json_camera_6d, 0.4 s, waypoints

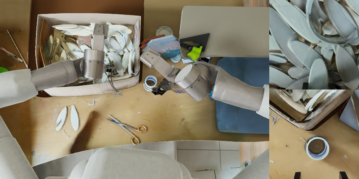R 94 -22 978, -26 0 97, 66 -73 17, 57. L -114 -79 1058, 7 -2 100, 99 9 -6, 29. Camera 1080, 0 -23 -97
{"right": {"position": [0.094, -0.022, 0.978], "rotation": [-0.708, -0.680, -0.191, 0.657, -0.734, 0.173], "gripper": 0.057}, "left": {"position": [-0.114, -0.079, 1.058], "rotation": [0.085, -0.996, -0.030, 0.994, 0.087, -0.064], "gripper": 0.029}}

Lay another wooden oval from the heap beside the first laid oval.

{"right": {"position": [0.094, -0.022, 0.978], "rotation": [-0.709, -0.679, -0.191, 0.657, -0.734, 0.173], "gripper": 0.058}, "left": {"position": [-0.138, -0.103, 0.953], "rotation": [0.110, -0.972, -0.206, 0.963, 0.155, -0.219], "gripper": 0.019}}
